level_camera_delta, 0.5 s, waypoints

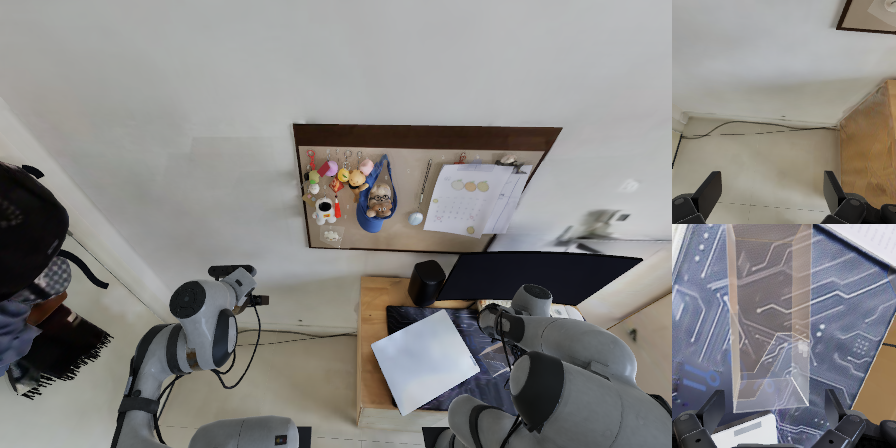R 602 1041 341, 8 98 -17, 34 -18 -92, 90. L -287 765 410, 1 88 47, 100 -2 2, 89. Camera 1153, -1 71 70, 100 2 0

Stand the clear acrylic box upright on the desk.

R502531503499500502500
